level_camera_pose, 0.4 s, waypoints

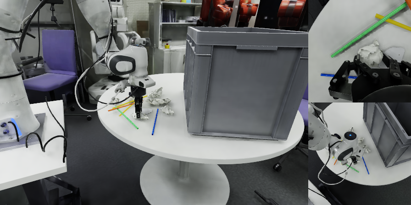R -76 442 837, 0 100 0, 1 0 100, 64. Camera 458, 0 41 91, 100 0 0
R481611459500600500501500600064

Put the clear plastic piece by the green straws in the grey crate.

R481609459500600500501500600024
